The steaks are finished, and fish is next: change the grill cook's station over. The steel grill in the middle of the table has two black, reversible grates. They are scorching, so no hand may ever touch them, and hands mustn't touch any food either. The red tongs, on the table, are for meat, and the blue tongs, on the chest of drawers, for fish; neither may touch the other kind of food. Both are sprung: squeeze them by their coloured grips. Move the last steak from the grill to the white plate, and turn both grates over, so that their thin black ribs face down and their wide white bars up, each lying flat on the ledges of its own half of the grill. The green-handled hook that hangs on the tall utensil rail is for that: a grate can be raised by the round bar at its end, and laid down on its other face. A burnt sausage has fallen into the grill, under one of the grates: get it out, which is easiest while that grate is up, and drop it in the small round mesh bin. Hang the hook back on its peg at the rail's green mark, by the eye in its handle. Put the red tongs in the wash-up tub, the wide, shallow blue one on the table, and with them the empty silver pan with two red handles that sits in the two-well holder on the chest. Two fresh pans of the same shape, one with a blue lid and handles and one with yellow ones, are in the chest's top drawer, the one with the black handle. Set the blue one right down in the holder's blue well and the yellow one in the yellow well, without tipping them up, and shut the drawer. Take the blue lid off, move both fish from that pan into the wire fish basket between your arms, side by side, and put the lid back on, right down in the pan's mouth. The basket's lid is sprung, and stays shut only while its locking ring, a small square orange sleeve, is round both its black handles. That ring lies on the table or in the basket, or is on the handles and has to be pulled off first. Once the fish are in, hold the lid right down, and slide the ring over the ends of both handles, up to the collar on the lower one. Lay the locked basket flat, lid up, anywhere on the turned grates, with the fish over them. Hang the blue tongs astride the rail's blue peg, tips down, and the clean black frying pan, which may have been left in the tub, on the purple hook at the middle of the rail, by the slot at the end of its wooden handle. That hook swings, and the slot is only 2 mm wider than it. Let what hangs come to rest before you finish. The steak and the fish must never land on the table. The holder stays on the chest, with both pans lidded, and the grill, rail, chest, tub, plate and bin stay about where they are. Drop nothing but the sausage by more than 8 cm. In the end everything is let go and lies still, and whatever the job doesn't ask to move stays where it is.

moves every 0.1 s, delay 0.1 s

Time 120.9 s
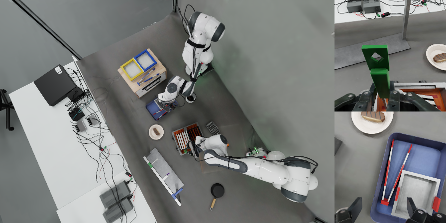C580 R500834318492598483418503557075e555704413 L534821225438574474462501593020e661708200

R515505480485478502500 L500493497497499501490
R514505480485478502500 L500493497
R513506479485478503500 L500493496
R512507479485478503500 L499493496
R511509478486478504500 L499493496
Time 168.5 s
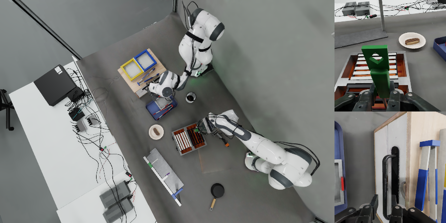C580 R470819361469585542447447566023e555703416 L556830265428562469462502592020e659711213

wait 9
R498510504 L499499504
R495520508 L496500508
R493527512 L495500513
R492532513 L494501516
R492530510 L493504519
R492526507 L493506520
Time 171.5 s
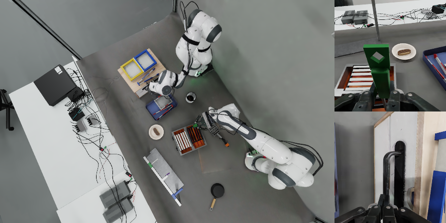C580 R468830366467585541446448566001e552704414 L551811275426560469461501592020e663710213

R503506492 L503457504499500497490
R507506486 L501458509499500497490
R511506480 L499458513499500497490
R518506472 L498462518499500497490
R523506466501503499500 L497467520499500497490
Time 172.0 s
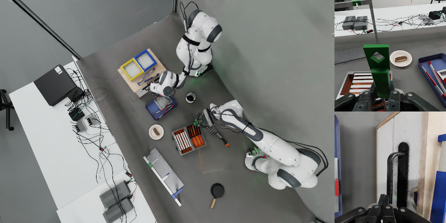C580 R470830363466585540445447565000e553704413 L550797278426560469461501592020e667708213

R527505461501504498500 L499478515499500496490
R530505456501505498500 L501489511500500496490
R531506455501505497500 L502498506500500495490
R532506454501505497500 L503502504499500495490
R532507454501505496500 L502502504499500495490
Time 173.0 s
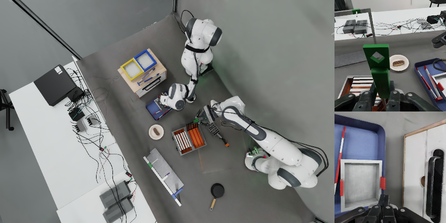C580 R488830337464585539446447565000e550706405 L549791281426559468461500592020e667708213

R517507479502505496500 L502502504499501495490
R516507481502505496500 L501502504499501497490
R517506481501505496500 L501502504
R517506482501505496500 L501502504
R517506483501505496500 L501502504
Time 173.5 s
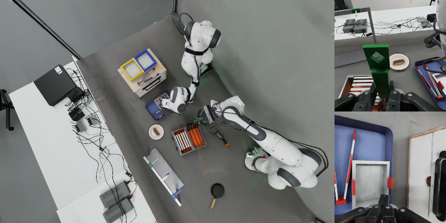C580 R491830333464585539445447565000e549706402 L549791281427560468461501592020e667708213

R516506484502505497500 L501502504
R516507485502505497500 L501501503
R516507485502505496500 L501501502
R514507487502505496500
R512507490502505496500
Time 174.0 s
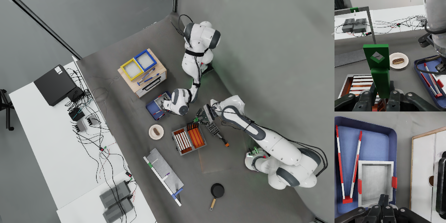C580 R493830330464585539446447565000e548707400 L549792283427561468462502592020e666708214

R511507491501505496500
R510507492501505496500
R510506493501504496500
R510506493501504497500
R510506493501504497500
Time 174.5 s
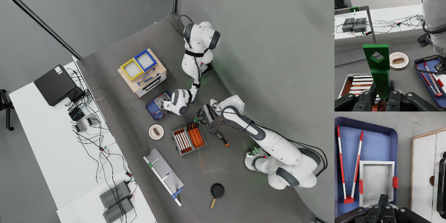C580 R494830330464585540446447565000e548707399 L550792282428561468462503592020e666708214

R510506493501504497500
R510506493501504497500
R510506493501504497500
R509506493501504497500
R506505494501503497500
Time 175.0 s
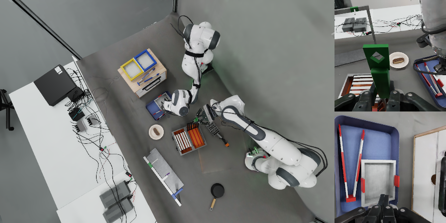C580 R496831329466585540446447566000e548707399 L550792282428561468462503592020e666708214

R502503496
hold
hold
hold
hold
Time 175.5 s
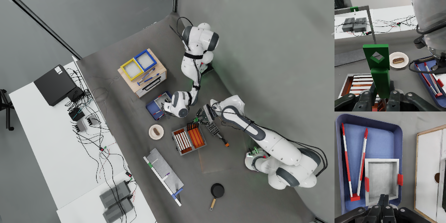C580 R496832328468585541446448566000e546708397 L550792282428561468462503592020e666708214

hold
hold
hold
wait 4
R492496512500500500525 L503500493
R483493523500500500525 L505499486
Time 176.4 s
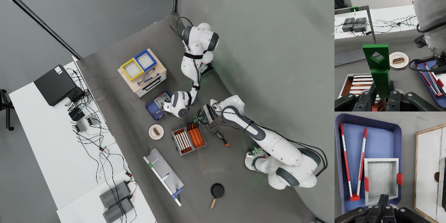C580 R496832328469585542447448567001e546708398 L550792282428561468462503592020e667708213

R476489533500499500523 L507498481
R472486541500499500509 L510496476
R472482546 L512494474
R474482546498498502500 L514492473
R475482546498498502500 L514492472
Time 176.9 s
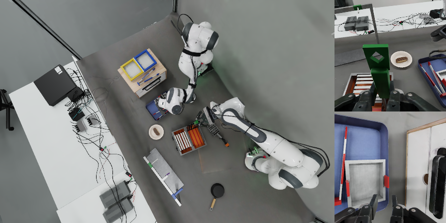C580 R485829339471585544447447567025e547707402 L551792277429562468461503592020e670707212

R475482546498497502500 L514493472
R475483545498497502500 L514494472
R474486546498497503500 L514496469
R473489547498497503500 L515497467
R480492536498496504500 L513496473
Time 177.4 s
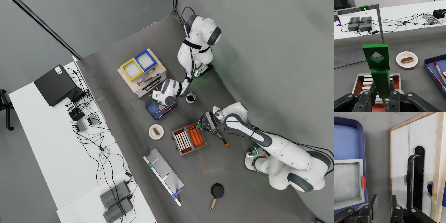C580 R476825352473586544447449568025e550705409 L554792268429562467461504592020e678704209

R483499531499496504500 L513497471
R485504528500496505500 L514499470
R484508528500495505500 L516504464
R482510529500495504500 L518508459
R486506523500496504500 L519515457
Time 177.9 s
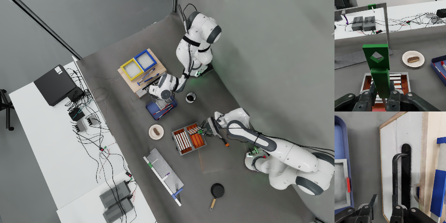C580 R471827361473586543447449568025e551704412 L558794258429562467461504592020e685703207

R490502517500496504500 L519519457
R494499510500496504500 L518524461
R495498507500495504500 L515528466502501503490
R495497507500495504500 L513529474503501504490
R496497507500495504500 L510528481503501504490
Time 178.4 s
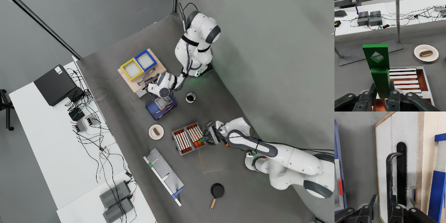C580 R469828363473586543448450569025e550704412 L563806244431563466460506592020e690702205

R496497508500495504500 L507524488503502504490
R496497508500495504500 L505522492503502503490
R496497508500496504500 L502515497503502503490
R496497508500496504500 L500515498502501502490
R496497508500496504500 L498515500502501502490
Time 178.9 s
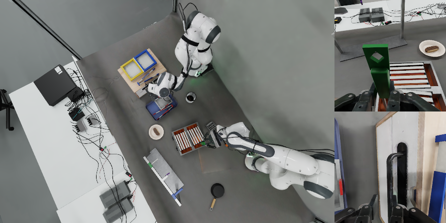C580 R469828363473586543447450569025e551704412 L566813239430562466461505592020e689702205

R496497508500496504500 L497515500502501502490
R496497508500496504500 L497514500503501502490
R497497508500497504500 L498513501503501502490
R499496507500498503500 L498512502503501502490
R501496504 L498512503502501502490
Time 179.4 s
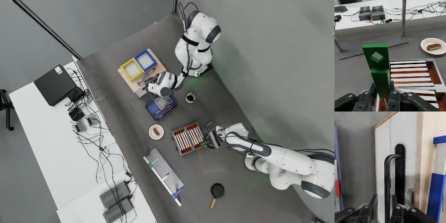C580 R468829364470586542446448567025e551704413 L566818238430563466460505592020e687703205

R501496501 L498512503502501502490
R500497500 L498510503502501502490
R500498500 L498507503502501503490
L497504503502501503490
L497502503502501503490
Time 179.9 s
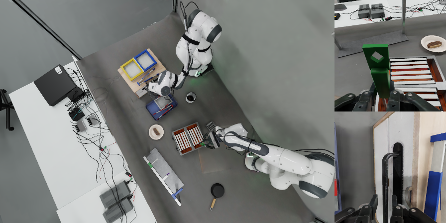C580 R468828365469586542446448567025e552704414 L566821238430563467461505592020e685703205

L497501503502501503490
R500498499 L497501503502501503490
L497501503502501503490
L498501503502501503490
L498501503502501502490
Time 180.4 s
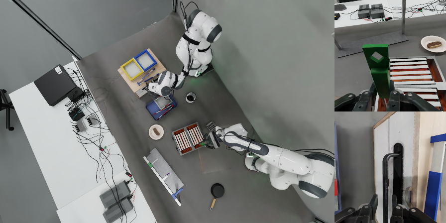C580 R468828365469585542446448566025e552704414 L566820238429562467461504592020e684703205

L499502502
L499502502
L499502502
L499502502
L499502502
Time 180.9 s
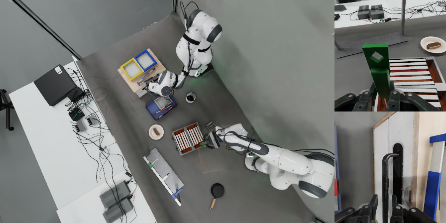C580 R468828365468585542446448566025e553704414 L566820238429562467461504592020e684703205

L499502502
L499502503
L499501503
L499500503
L499499503
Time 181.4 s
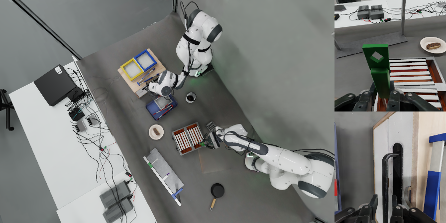C580 R468828365468585542447448567025e553704414 L566821238429562468461503592020e684703205

L499499503
L499499503
L499499503
L499499503
L499499503
L500499503
L500499502
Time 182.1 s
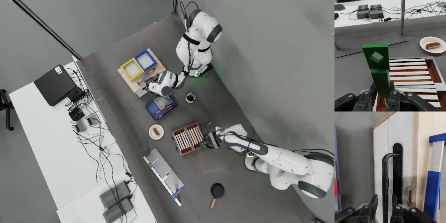C580 R468828365468585542447448567025e553704414 L566821238428562468461503592020e684703205

R499503501 L500499502
R498505503 L500499502
R498505502 L500499502
R498507503 L500499502
R497509503 L500499502
R497508502 L500499502
R497510502 L500499502
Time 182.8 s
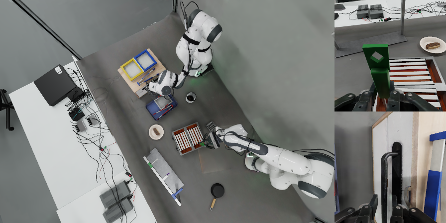C580 R468829366468585542447447566025e553704414 L566821238428562468461503592020e684703205

R496511502 L500499502
R496510501 L500499502
R495511501 L500499502
R495513501 L500499502
R495512501 L500499502
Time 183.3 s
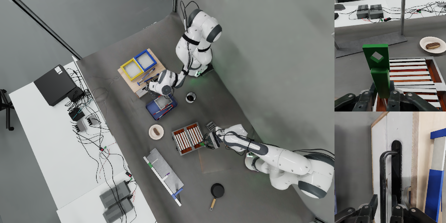C580 R467830367467585541447447566025e552704414 L566821238428562468461503592020e684703205

R496511500 L500499502
R496510499 L500499502
R496509498 L500499502
R496509498 L500499502
R496508498 L500499502
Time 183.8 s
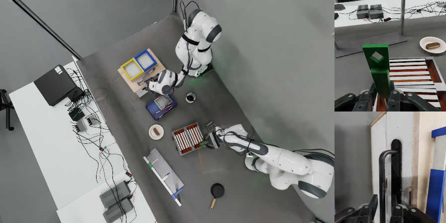C580 R467831368467585541447447567025e552704414 L566821238428562468461503592020e684703205

R496506497 L500499502
R496502496 L500499502
R497499496 L500499502
R498497496 L500499502
R498496497 L500499502
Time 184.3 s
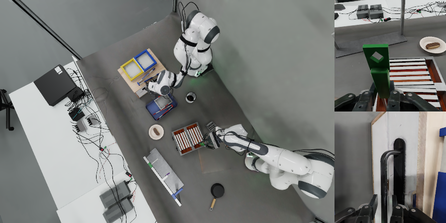C580 R466834368469585542447448567025e550704413 L566821238428562468461503592020e684703205

R499496497 L500499502
R499496497 L500499502
R499496497 L500499502
R499496497 L500499502
R499496497 L500499502
R499497497 L500499502
R500497498 L500499502
L500499502
L500499502
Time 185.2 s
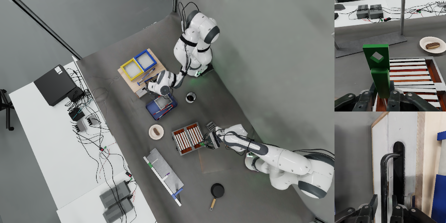C580 R466833367468585541447448567025e550704412 L566821238428562468461503592020e684703205

L500499502
L500499502
L500499502
L500499502
L500499502
L499499502
L499499502
L499499502
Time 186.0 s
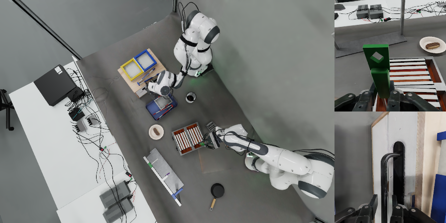C580 R466833367468585542447448566025e550704412 L566821238428562468461503592020e684703205

R501500500500500500475 L500503502
R501500500500500500475 L500507501
R501500500500500500477 L500511501
R499499503500500500486 L500515501
R499499503500500500486 L499519501
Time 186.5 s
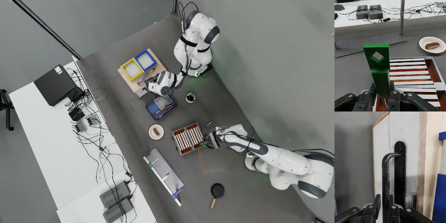C580 R466833366468585541447448567014e550704412 L566822238428562469462502592020e683703205

R499499503500500500486 L499521501
R499499503 L499523502
R499499503 L499524502
R499499503 L498519502
R499499502 L498514502
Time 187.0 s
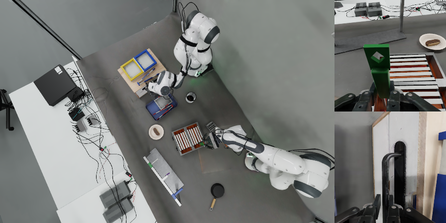C580 R466833367468585541447448567014e550704412 L566828238428562470462501593020e679704205

R499499502 L498509502
R499499502 L498506502
R499499502 L498505502
R499499502 L498505502
R499499502 L501505496
R499499502 L503505491
R499499502 L505504487
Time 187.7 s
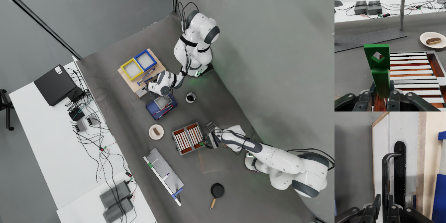C580 R466833367468585541447448567014e550704412 L566829238428562470462501593020e677704205

R499499502 L507504483
R499499502 L508503481
R499499502 L508503481
R499499502 L509501479
R499499502 L510500476497498500490
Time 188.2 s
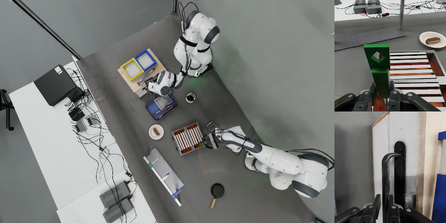C580 R466833367468585541447448567014e550704412 L567830238428563471463500593020e677704205

R499499502 L511499474497498500490
R499499502 L512498471496498500490
R499499502 L511497472496499500490
R499499502 L509496474496499501490
R499499502 L508495475496498501490
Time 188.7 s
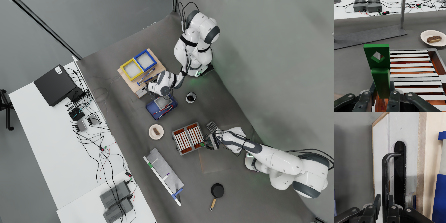C580 R466833367468585541447448567014e550704412 L568831236428563472463499593020e677704205

R499499502 L508496477496498500490
R499499502 L507496477496498500490
R499499502 L507497477496498500490
R499499502 L508497477496498500490
R499499502 L508497477496498500490
R499499502 L508497477496498500490
R499499502 L507496477496498500490
R499499502 L507496478496498500490
R499499502 L506496480496498500490
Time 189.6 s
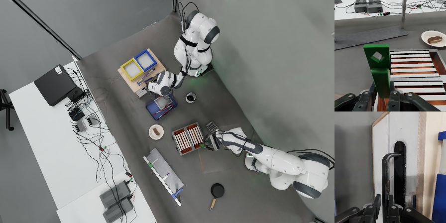C580 R466833367468585541447448567014e550704412 L568831235428563471462500593020e678704205

R499499502 L506496484497499500490
R499499502 L505497486497499500490
R499499502 L505498486497499500490
R499499502 L505498486497499500490
R499499502 L505498486497499500490
R499499502 L505498486497499500490
R499499502 L504498487497499500490
R499499502 L504497487497499500490
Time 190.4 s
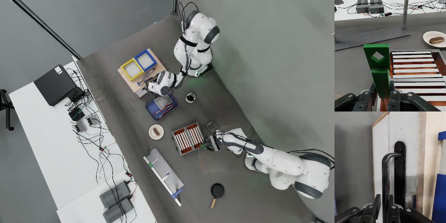C580 R466833367468585541447448567014e550704412 L569831234428563470462500592020e679703205

R499499502 L504497488497499500490
R499499502 L503497490
R499499502 L503497491
R499499502 L503498491
R499499502 L503498491
R499499502 L503498491
R499499502 L503498491
R499499502 L503498492
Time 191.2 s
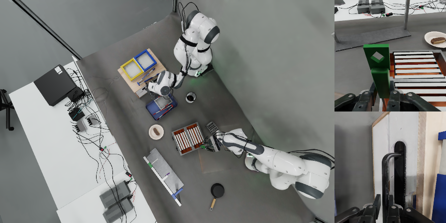C580 R466833367468585541447448567014e550704412 L569831232428562470461500592020e680703205

R499499502 L502498493
R499499502 L502498495
R499499502 L502499495
R499499502 L502499495
R499499502 L502499495
R499499502 L502499496
R499499502 L502499496
R499499502 L502499496
R499499502 L502500496
R499499502 L502500496
R499499502 L502500496
R499499502 L502500495
R499499502 L501500495
R504499496 L501491495
R508498490 L501482496
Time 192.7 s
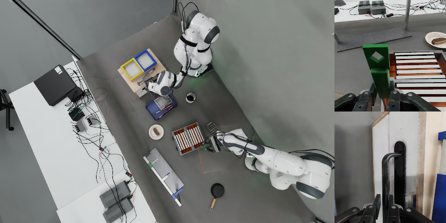C580 R466833367468585541447448567014e550704412 L569830232428562469462501592020e682703205

R512498485 L501474496
R517498479 L502469496
R524498469 L502467498
R531498461 L502468499
R536498454 L503478499
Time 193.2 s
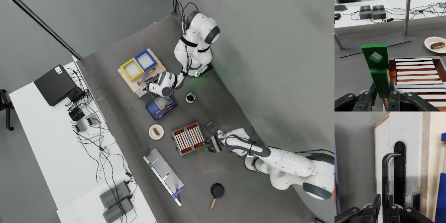C580 R469833363467585541447447566014e550704411 L569820231427561468462503592020e689702204

R539498450 L503489500
R540498449 L503498501
R539498449 L502503501
R539499450 L501504502502500497490
R539499450 L501504503502500497490
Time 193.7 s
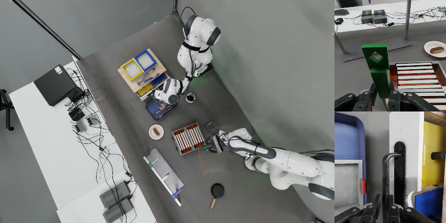C580 R480833349466585541447447566014e549705407 L569816231427560468462503592020e694702204

R537499452 L500503503
R535499456 L500503502
R531499461 L500502502
R524500470 L500502502
R522500473 L500502502
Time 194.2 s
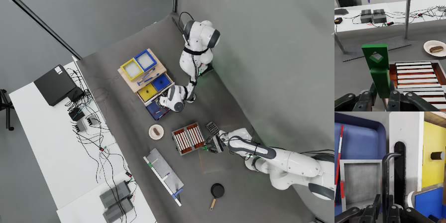C580 R488832338466584542448446566014e548706402 L569816231427560468462503593020e694702204

R520500476 L500502502
R520500476 L500502502
R520500476 L499502501
R520500476499501497490 L499501502
R519500476499501497490 L499500502
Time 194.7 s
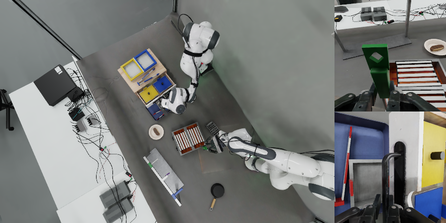C580 R491832334466584542448446566014e547707400 L570817231428562469462502592020e694702204

R519500477499501497490 L499500503
R519500477499500497490 L499500503
R517500479499500497490 L499500503
R516500481499500497490 L499500503
R514500483499500497490 L499500503
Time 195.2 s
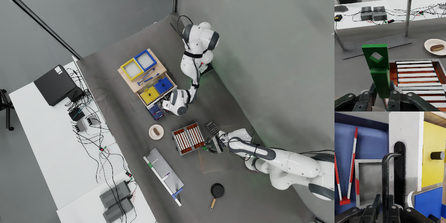C580 R493832332466584542448446566015e547708398 L570817231428562469462502592020e694702204

R513500485499500497490 L499500503
R513500485499500497490 L499500503
R512500486 L499500502
R511500488
R510500489
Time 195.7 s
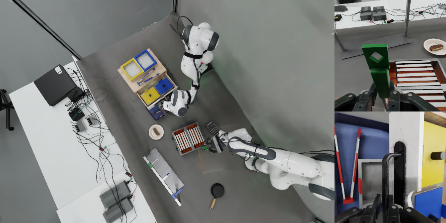C580 R494832330466584542447446566015e546708398 L570817231428562469462502592020e694702204

R509501490
R508501491
R507501493
R506501494
R506501494
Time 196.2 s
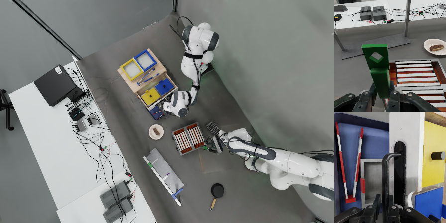C580 R495832329467585542447447566014e546708397 L570817231428562469462502592020e694702204

R505501495
R504501497
R502501499
hold
hold
